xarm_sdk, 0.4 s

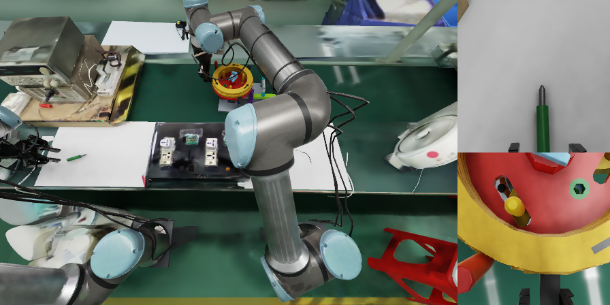R 711 110 137, 0 1 -100, -99 17 0, 26. L 339 745 63, 13 -36 -92, -94 -35 0, 44. Camera 76 1 753, 38 0 -93, 1 -100 0
right.set_servo_cartesian([711.0, 109.6, 137.4, 179.7, 0.3, -99.7])
right.set_gripper_position(252)
left.set_servo_cartesian([338.7, 744.9, 63.3, 180.0, -22.6, -69.4])
left.set_gripper_position(426)

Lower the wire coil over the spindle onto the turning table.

right.set_servo_cartesian([717.9, 107.1, 135.4, 179.4, 0.3, -102.9])
right.set_gripper_position(251)
left.set_servo_cartesian([338.7, 744.9, 63.2, 179.9, -22.6, -69.4])
left.set_gripper_position(431)
